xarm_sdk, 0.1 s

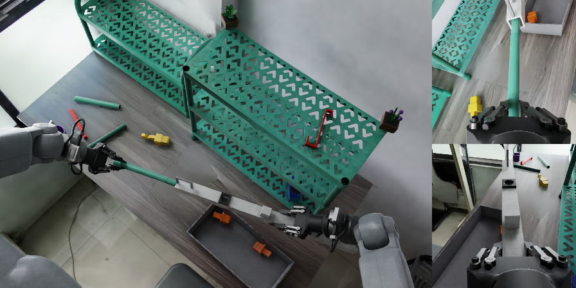R 504 15 157, -25 75 -61, 95 32 -1, 34. L 351 478 177, 45 -36 -82, -88 -32 -35, 18. Camera 155 -40 1320, 34 27 -90, 62 -79 0
right.set_servo_cartesian([504.4, 15.0, 157.5, -179.4, -52.2, 107.9])
right.set_gripper_position(323)
left.set_servo_cartesian([351.2, 478.5, 177.2, -156.9, -27.4, -81.4])
left.set_gripper_position(171)

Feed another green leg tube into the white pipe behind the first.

right.set_servo_cartesian([504.5, 15.0, 157.4, -179.5, -52.2, 108.0])
right.set_gripper_position(0)
left.set_servo_cartesian([356.6, 460.4, 177.0, -156.8, -27.6, -81.6])
left.set_gripper_position(0)
